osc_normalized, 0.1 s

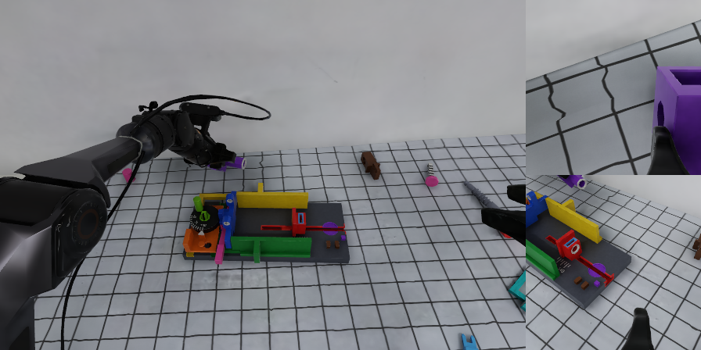R 283 -266 236, 69 51 -51, 58 -81 -1, 56. L 559 165 73, 53 -17 -83, -31 -95 0, 36. Camera 24 39 577, 69 2 -72, -1 -100 -4

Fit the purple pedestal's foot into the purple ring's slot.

[0.000, 0.000, 0.000, 0.000, 0.000, 0.000, -0.14, -0.002, -0.002, 0.002, 0.000, 0.000, 0.000, 1.00]
